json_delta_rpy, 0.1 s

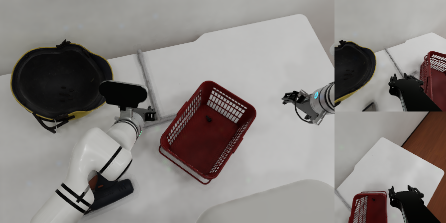R 296 -319 172, 26 -15 -95, -78 -62 -12, 61. L 430 59 100, 54 -24 -80, -41 -91 0, 34. Camera 123 71 821, 36 -10 -93, -27 -96 0

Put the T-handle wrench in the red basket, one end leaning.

{"right": {"grip": 1.00}, "left": {"position": {"x": 4.0, "y": -10.3, "z": -1.2}, "rotation": {"roll": -0.2, "pitch": 0.4, "yaw": 1.8}, "grip": 0.52}}
